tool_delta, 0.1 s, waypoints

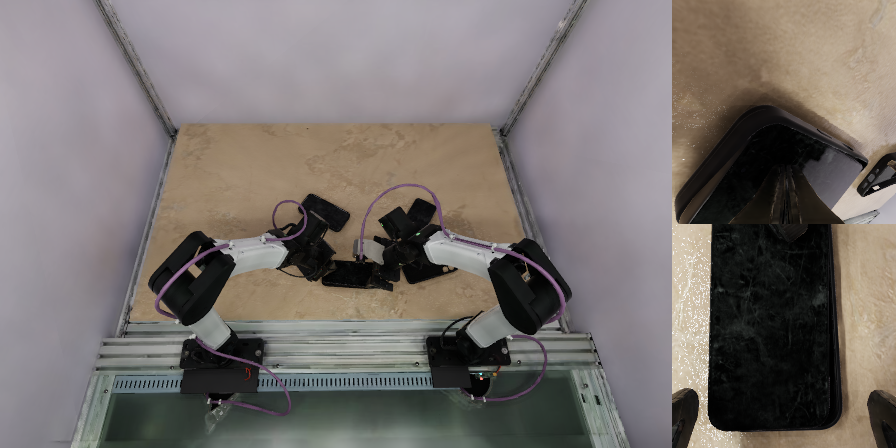R 102 929 382, -49 87 3, 12 3 99, 87. L -2 941 396, 52 84 11, 64 -48 60, 0. Camera 970, 1 87 49, 100 -1 0

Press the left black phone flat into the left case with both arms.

R500499509500502497501 L500500500502500499500
